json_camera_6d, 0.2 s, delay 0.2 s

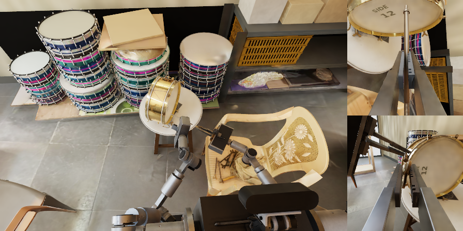R 147 71 1130, -87 -41 28, 50 -71 49, 9. L 42 22 1159, -1 -52 85, 25 -83 -50, 5. Camera 1328, 1 -58 -81
{"right": {"position": [0.147, 0.071, 1.130], "rotation": [0.004, -0.564, -0.826, 0.499, -0.715, 0.491], "gripper": 0.009}, "left": {"position": [0.042, 0.022, 1.159], "rotation": [-0.969, -0.203, -0.138, 0.245, -0.830, -0.501], "gripper": 0.005}}

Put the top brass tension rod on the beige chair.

{"right": {"position": [0.144, 0.070, 1.129], "rotation": [0.005, -0.565, -0.825, 0.497, -0.715, 0.492], "gripper": 0.000}, "left": {"position": [0.042, 0.022, 1.159], "rotation": [-0.969, -0.203, -0.138, 0.245, -0.830, -0.501], "gripper": 0.000}}
